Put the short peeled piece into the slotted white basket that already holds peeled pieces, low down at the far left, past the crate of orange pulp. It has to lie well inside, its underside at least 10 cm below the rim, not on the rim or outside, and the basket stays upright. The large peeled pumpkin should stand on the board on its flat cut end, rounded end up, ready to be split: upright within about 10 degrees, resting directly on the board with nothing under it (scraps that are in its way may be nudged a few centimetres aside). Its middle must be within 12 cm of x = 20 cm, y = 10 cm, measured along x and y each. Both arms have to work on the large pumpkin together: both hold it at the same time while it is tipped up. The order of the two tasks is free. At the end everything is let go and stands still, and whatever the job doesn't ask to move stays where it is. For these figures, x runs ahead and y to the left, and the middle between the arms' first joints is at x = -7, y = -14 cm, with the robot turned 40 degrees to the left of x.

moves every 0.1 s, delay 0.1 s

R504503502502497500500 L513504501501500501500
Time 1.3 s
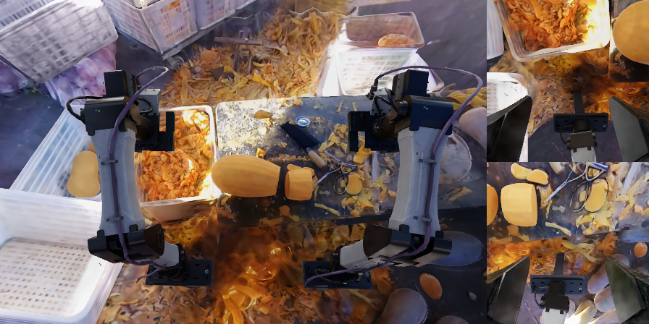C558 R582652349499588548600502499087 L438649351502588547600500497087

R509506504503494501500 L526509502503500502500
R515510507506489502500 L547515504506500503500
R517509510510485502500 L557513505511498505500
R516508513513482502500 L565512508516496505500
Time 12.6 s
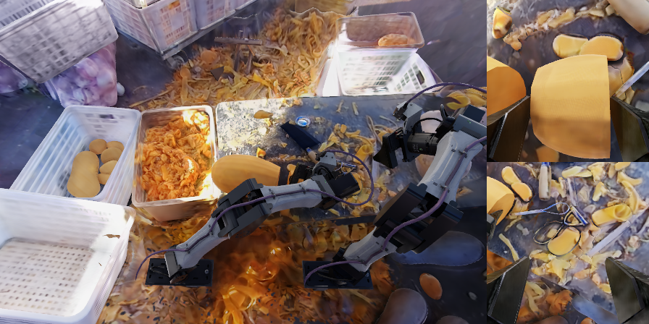C558 R607669361458567562583501555087 L551710358492556582596525492087

L500501501499501483500
L502505501498501481500
L504500503497501485479
L505493504498500488479
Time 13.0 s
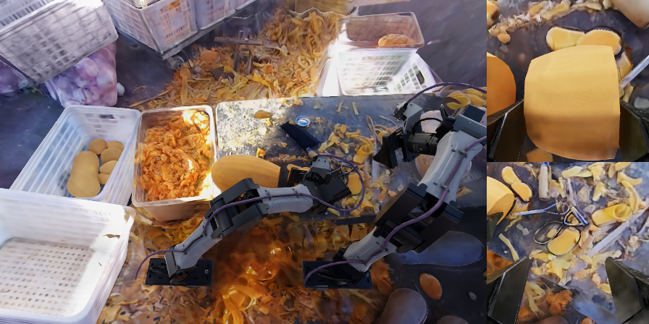C558 R607669361458567562583501555087 L551715357499556583599515491085

L504486505498500491483
L504485505498500492483
L504485505498500492484
L504485505498500492490
L504485505498500492490
L504485505498500492490
L504485505498500492490
L504486505499500492490
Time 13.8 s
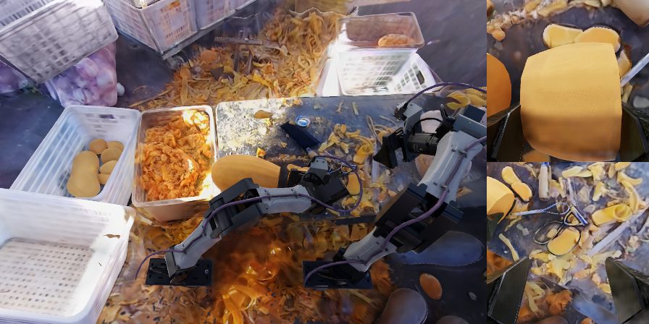C558 R607669361458567562583501555087 L551715357500557582599513491083

L504487504500499493490
L504487503501499494490
L504488503502499495490
L504488502503499496490
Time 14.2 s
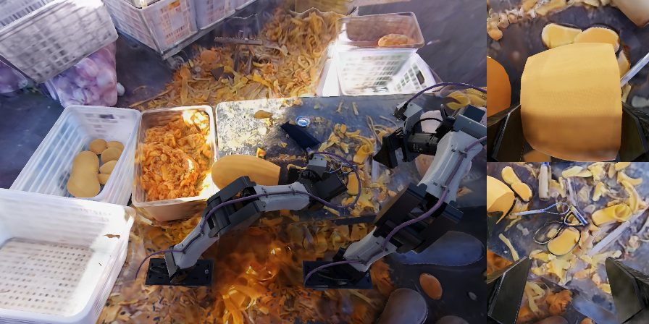C558 R607669361458567562583501555087 L551715357502560580599510490083

L504489502503499496490
L504489502503499497490
L504490502503499497490
L504490502503499498490
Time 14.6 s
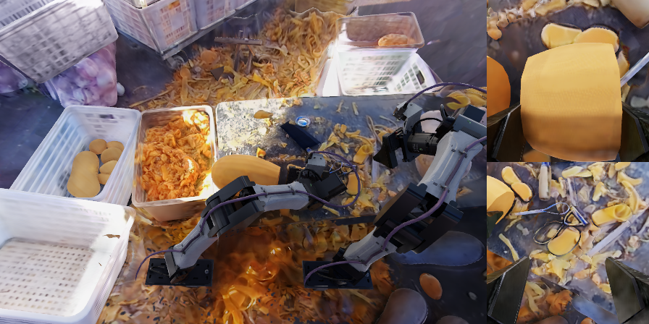C558 R607669361458567562583501555087 L551715357503561580599508490083

L503490502503499498490
L502491502503500499490
L501492502
L500493502
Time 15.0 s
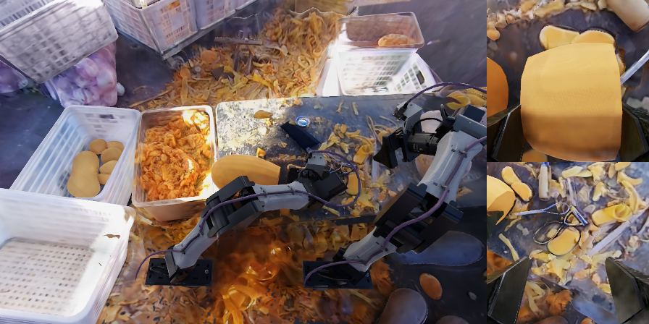C558 R607669361458567562583501555087 L552714358504560580599505491083

L499496502
L498499501
L497501501
L498501501
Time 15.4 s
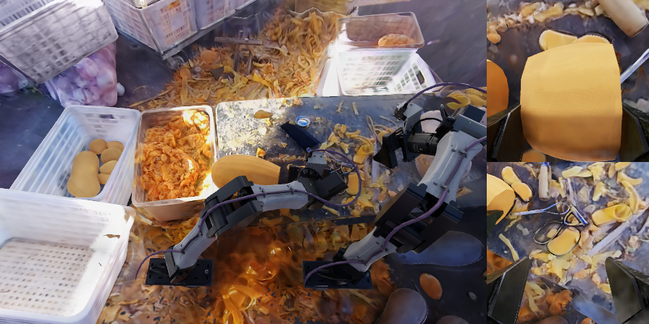C558 R607669361458567562583501555087 L552712358505559581600504491083

L498501501
hold
L499502500
L500502500
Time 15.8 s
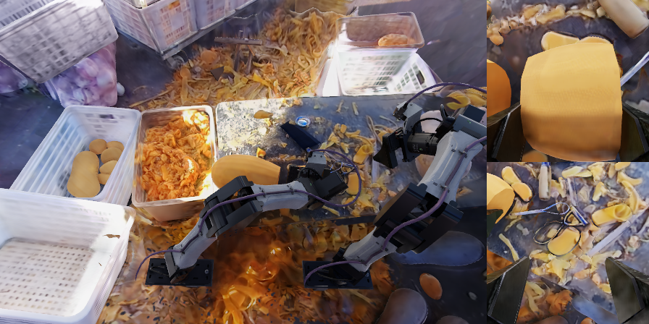C558 R607669361458567562583501555087 L551712358504558581599505491083

L500502500
L500502500
hold
L499488500
L499473500
L499452499
L500432500
L500417500
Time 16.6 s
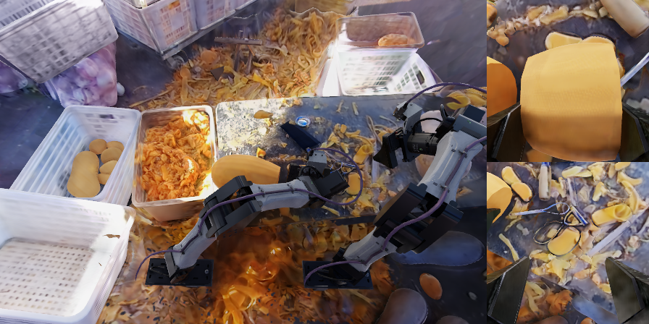C558 R607669361458567562583501555087 L551708358503559581599508491083

L496414499
L482420498499499501490
L469430496497499504490
L444449496494498506490
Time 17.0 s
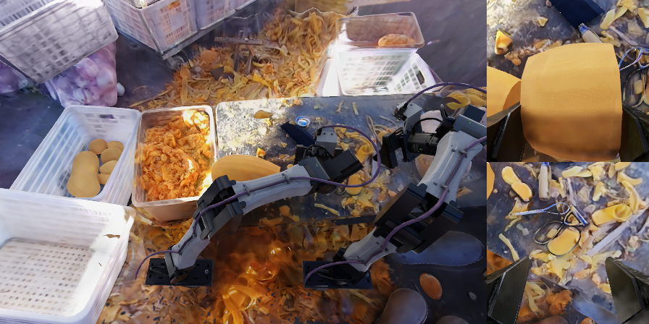C558 R607669361458567562583501555087 L553681359507556583600501491083

L424462499493497506490
L408479501492496504490
L403495500491497504490
L408507499490499502490
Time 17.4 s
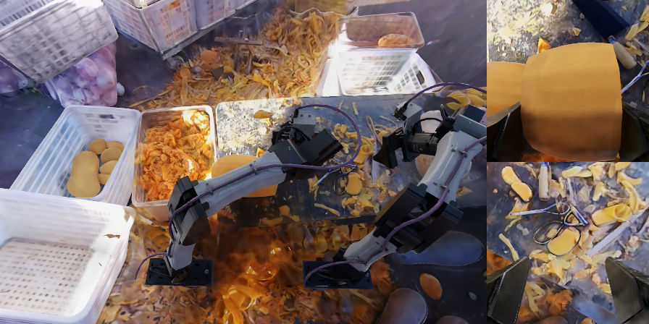C558 R607669361458567562583501555087 L530666361501557582600503497083

L419511499489501500490
L428512501490502497490
L431510502491503495490
L432511503492504495490
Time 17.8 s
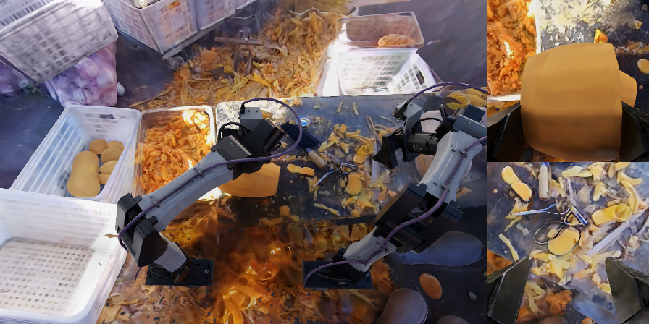C558 R607669361458567562583501555087 L496667361492564577600506505083

L433512503492505495490
L435514505492506495490
L438516506493507494490
L440519508493509493490
